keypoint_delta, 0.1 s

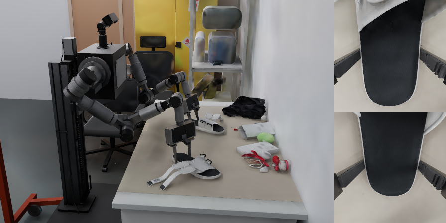R 77 816 1560, 9 99 -10, -76 0 -65, 84. L 172 817 2019, 27 95 -15, -48 -1 -88, 86. Camera 840, 0 34 94, 100 0 0

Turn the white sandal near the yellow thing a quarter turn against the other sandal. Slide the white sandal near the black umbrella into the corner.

R499500501486500495515500508 L492500487511500512492500493
